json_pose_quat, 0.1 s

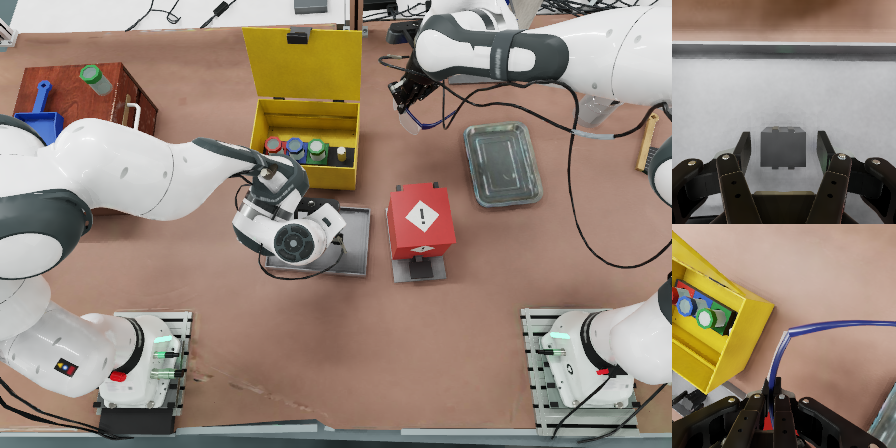R 534 -124 206, -10 25 -96, 34 -90 -27, 8. L 269 93 38, 34 -4 -94, -10 -100 1, 60. Camera -39 5 1038, 32 4 -95, -1 -100 -5
{"right": {"position": [0.534, -0.124, 0.206], "rotation": [0.133, -0.974, -0.179, 0.026], "gripper": 0.008}, "left": {"position": [0.269, 0.093, 0.038], "rotation": [0.013, 0.984, -0.048, 0.173], "gripper": 0.060}}

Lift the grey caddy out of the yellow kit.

{"right": {"position": [0.534, -0.124, 0.205], "rotation": [0.133, -0.974, -0.180, 0.026], "gripper": 0.000}, "left": {"position": [0.270, 0.095, 0.040], "rotation": [0.009, 0.983, -0.049, 0.175]}}
